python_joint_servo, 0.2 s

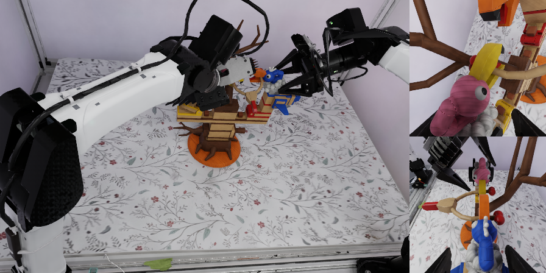R joints 24 119 119 -59 -55 -55, 399 -96 276, -1 87 -49, 100 2 2, 64. L joints -44 106 99 -37 -15 41, 397 73 263, 70 -31 -65, -72 -32 -62, 80. Camera -122 206 699, 62 -18 -77, -10 -98 15
right.servo_j([0.413, 2.083, 2.074, -1.029, -0.955, -0.954])
right.gripper.move(0.064)
left.servo_j([-0.768, 1.846, 1.728, -0.642, -0.266, 0.708])
left.gripper.move(0.080)

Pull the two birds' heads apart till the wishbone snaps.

right.servo_j([0.419, 2.098, 2.045, -0.989, -0.932, -0.930])
right.gripper.move(0.065)
left.servo_j([-0.759, 1.847, 1.728, -0.622, -0.261, 0.719])
